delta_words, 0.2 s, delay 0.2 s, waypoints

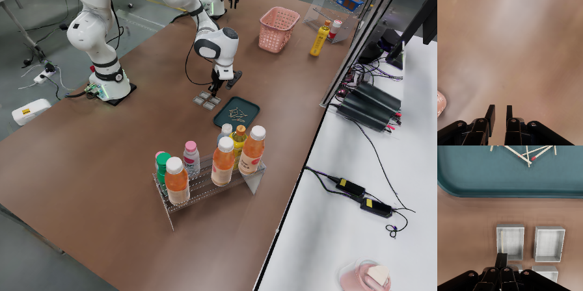R 30 848 954, -14 99 8, -50 0 -86, 1. L 117 592 1380, 0 100 -8, -99 -1 -13, 18. Camera 884, 5 81 59, 100 -6 0

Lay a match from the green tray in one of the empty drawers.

R left 2 down 2 cw 1 tipright 1 close 1 L down 1 tipaway 0 close 1
